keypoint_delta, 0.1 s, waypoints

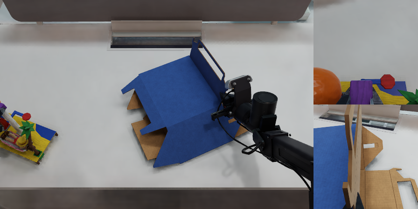R 199 748 505, -40 40 83, 91 7 40, 2. L -441 683 418, 32 58 75, 92 -2 -38, 22. Camera 867, -1 85 53, 100 1 0

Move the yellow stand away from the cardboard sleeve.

R500504499504498503496498499 L499501501479499509520497493
